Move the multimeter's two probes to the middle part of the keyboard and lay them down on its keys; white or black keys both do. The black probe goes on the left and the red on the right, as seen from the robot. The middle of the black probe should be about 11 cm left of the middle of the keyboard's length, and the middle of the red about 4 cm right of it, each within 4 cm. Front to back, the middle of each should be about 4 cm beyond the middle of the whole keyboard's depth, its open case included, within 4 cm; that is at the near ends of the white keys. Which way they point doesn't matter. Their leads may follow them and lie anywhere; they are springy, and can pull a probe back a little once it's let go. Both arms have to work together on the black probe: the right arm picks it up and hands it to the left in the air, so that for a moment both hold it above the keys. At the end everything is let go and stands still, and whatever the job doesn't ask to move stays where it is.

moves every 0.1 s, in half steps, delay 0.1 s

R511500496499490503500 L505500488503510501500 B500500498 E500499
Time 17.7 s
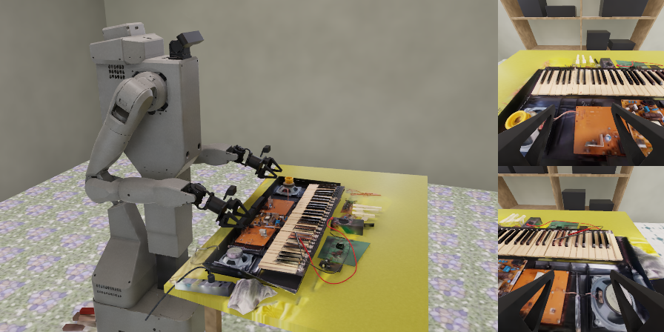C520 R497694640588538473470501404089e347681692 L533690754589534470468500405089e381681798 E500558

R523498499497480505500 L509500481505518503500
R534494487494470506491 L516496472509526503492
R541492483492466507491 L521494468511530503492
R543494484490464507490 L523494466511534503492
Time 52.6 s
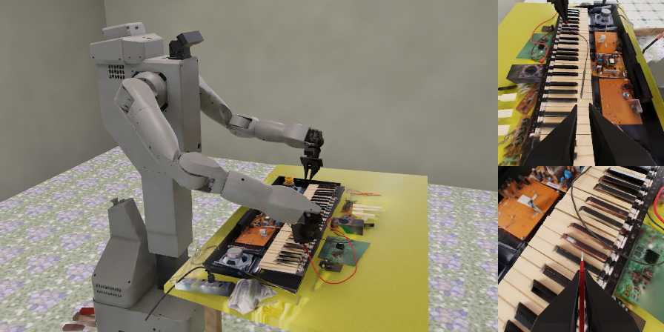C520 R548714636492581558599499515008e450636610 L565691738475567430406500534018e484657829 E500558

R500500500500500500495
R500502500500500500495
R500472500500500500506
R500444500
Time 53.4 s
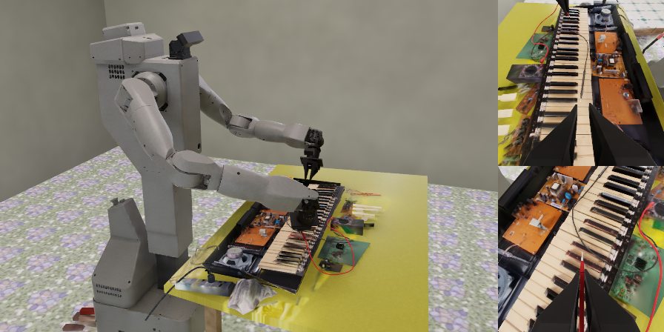C520 R547702643495581558600500509008e445633604 L565691738475567430406500534018e484657829 E500558

R498492572502518499500
R488504554501510504500
R492502553503510501500
R501496563502516499500
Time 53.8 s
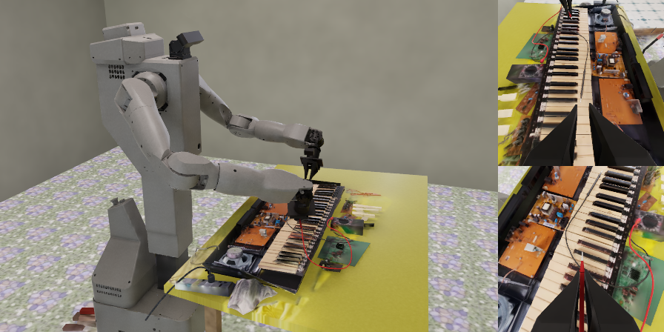C520 R547701655502582558600500498008e442634603 L565691738475567430406500534018e484657829 E500558

R499490578502516499500
R497492556503510501500e495522510
R498494555503510501500e494526514
R500500567503516501500
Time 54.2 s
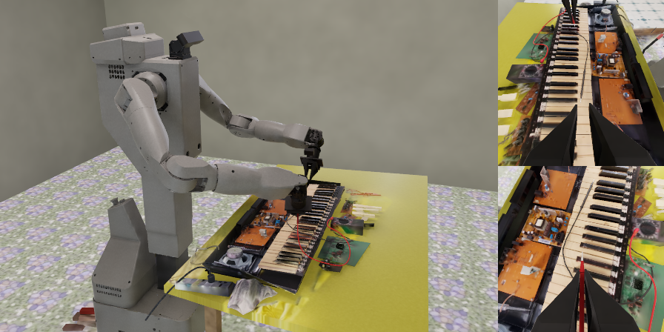C520 R548700666508581558599499487008e441637604 L565691738475567430406500534018e484657829 E500558

R495500583502516499500
R491498566503508501500
R495500563504510501500
R501504565503518501500
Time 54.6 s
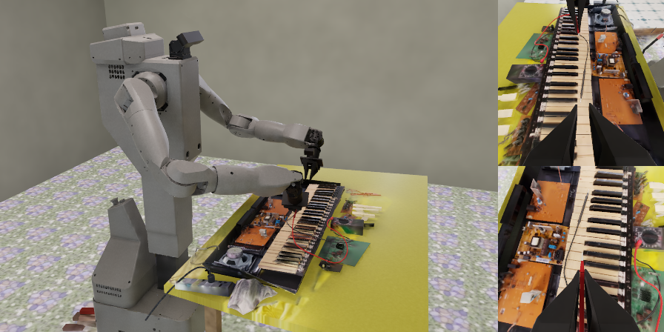C520 R547702679514581556597499477008e440642607 L565691738475567430406500534018e484657829 E500558

R499502576503520501500
R492524569503510501500
R495536556
R499538532
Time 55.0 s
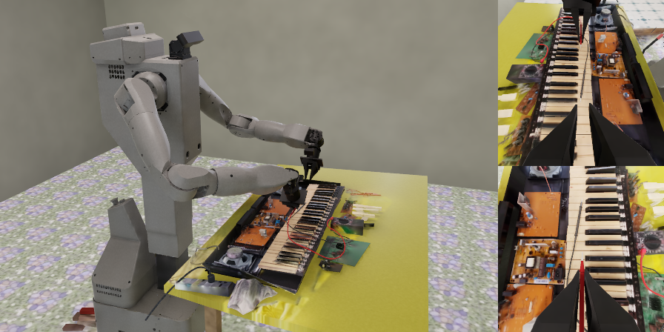C520 R548704690521581554594499466008e440647611 L565691738475567430406500534018e484657829 E500558

R504532513
R505524509
R506518505
R505514503
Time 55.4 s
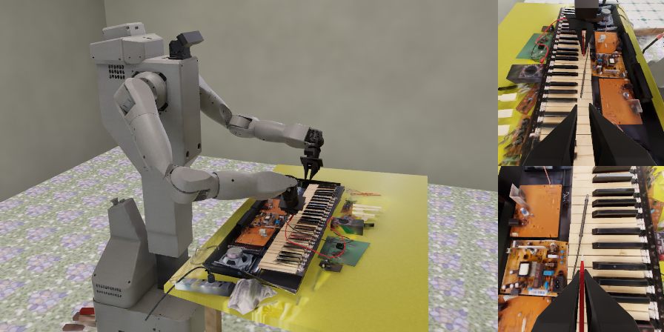C520 R547713692520582554594500466008e440650615 L565691738475567430406500534018e484657829 E500558

R503508510
R502504508
R504504505
R505506503e499512511
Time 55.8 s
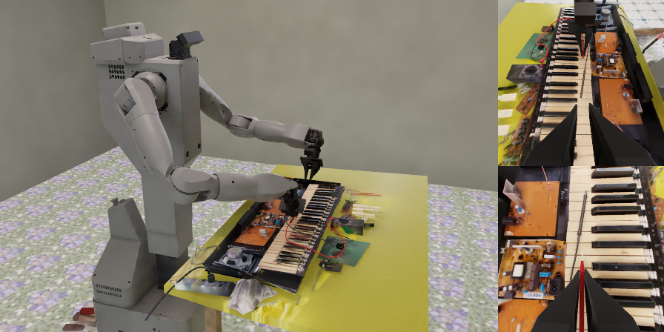C520 R547715692520581555594500466008e440651616 L565691738475567430406500534018e484657829 E500558

R503510503e497512511
R499510509
R502500506
R502496506
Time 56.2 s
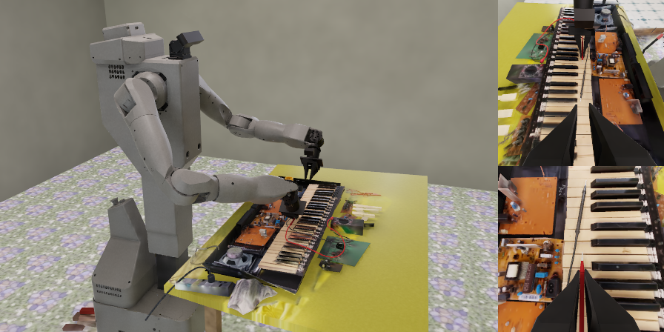C520 R548717692520581554594499466008e440653617 L565691738475567430406500534018e484657829 E500558

R502496506
R502496506
R501496504
R501496502
hold
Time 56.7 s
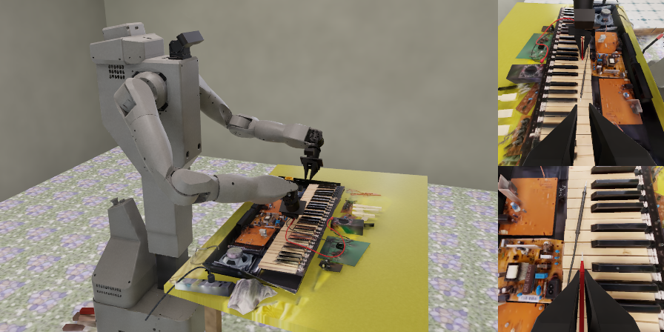C520 R548717693520581555594499466008e440653617 L565691738475567430406500534018e484657829 E500558

hold
R502498499500500500514
R502498499500500500511
R500500500501500502506
hold
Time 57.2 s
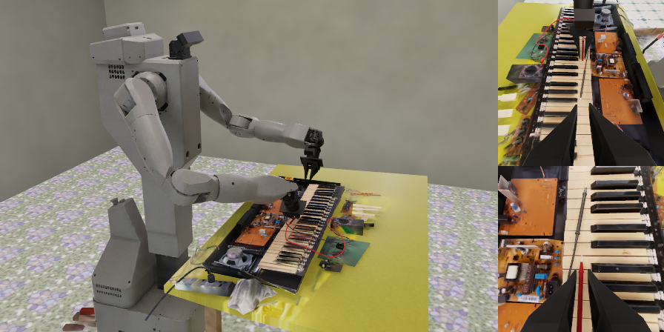C520 R548717693520581555594499466018e440653617 L565691738475567430406500534018e484657829 E500558

hold
hold
R499480496
R497458490
R496440480
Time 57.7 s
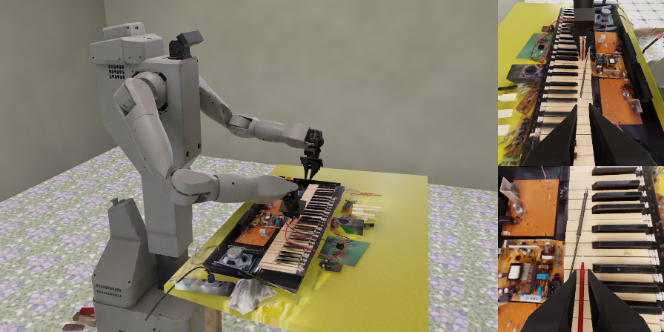C520 R547715694519581555594501467018e440652617 L565691738475567430406500534018e484657829 E500558

R496434466
R493424445
R489416438
R489428445
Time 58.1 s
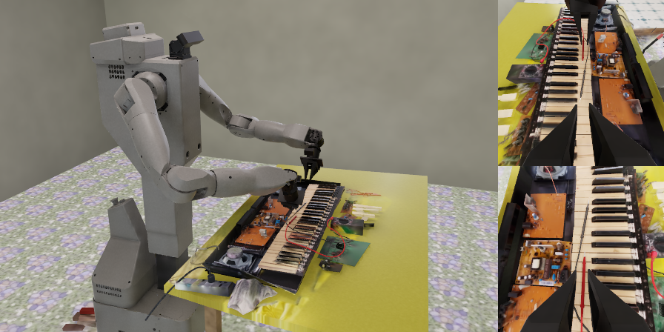C520 R545702689518581556595501468018e438648611 L565691738475567430406500534018e484657829 E500558

R491442452
R495470472
R497490490e491502497
R499500496e494508502
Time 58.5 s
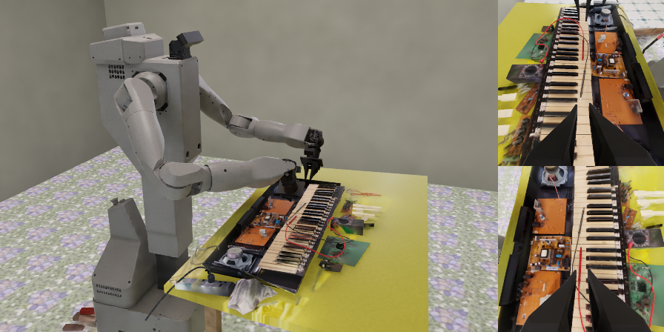C520 R544691681520581555594499467018e435643605 L565691738475567430406500534018e484657829 E500558

R494508502
hold
hold
hold
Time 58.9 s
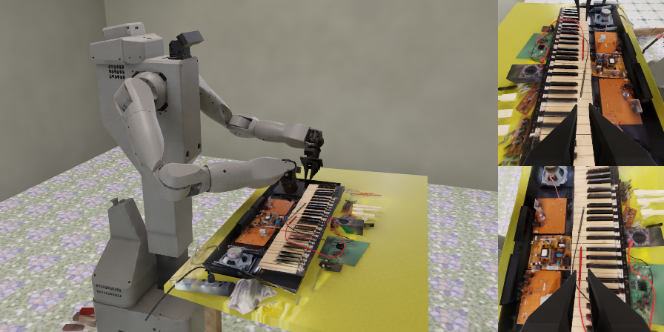C520 R544691681520581555594500466018e435643605 L565691738475567430406500534018e484657829 E500558

hold
hold
hold
hold
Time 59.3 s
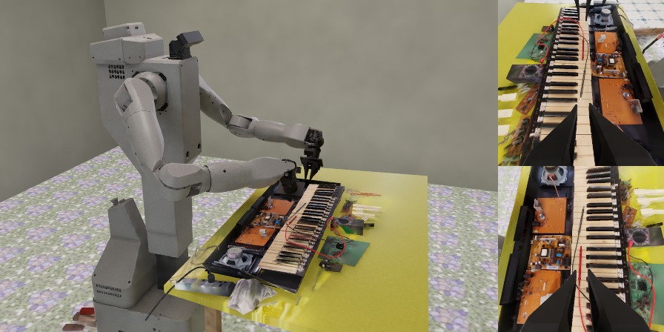C520 R544691681520581555594500466018e435643605 L565691738475567430406500534018e484657829 E500558

hold
hold
hold
hold
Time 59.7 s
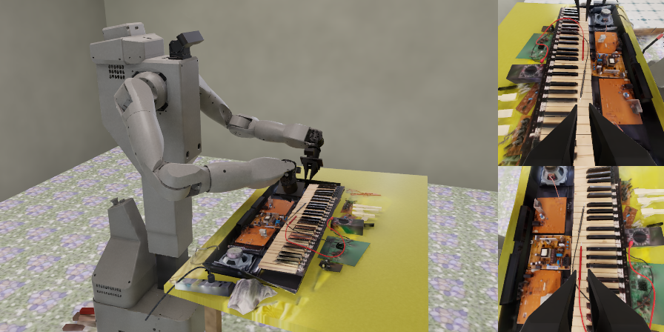C520 R544692681520581555594500466018e435643605 L565691738475567430406500534018e484657829 E500558

hold
hold
hold
hold
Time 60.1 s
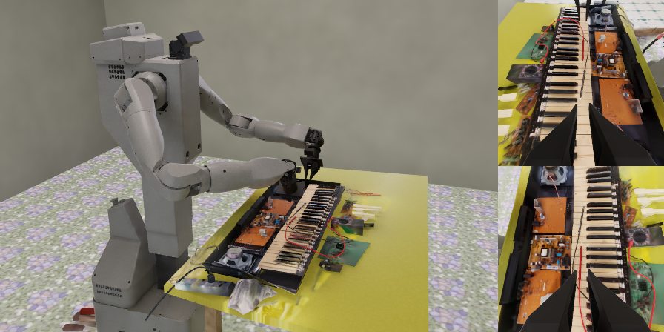C520 R544692681520581555594500466018e435643605 L565691738475567430406500534018e484657829 E500558

done
